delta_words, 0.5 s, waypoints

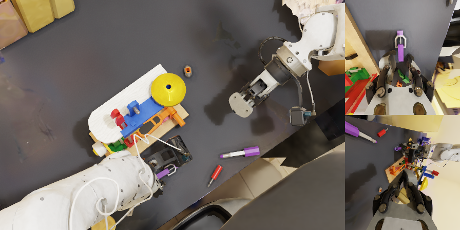R 148 832 241, -67 50 -55, -38 -87 -32, 0. L -41 984 102, 23 97 12, 51 -1 -86, 26. Camera 1001, 0 96 27, 100 0 0

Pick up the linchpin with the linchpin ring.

R right 0 tipaway 0 L left 1 away 1 close 26
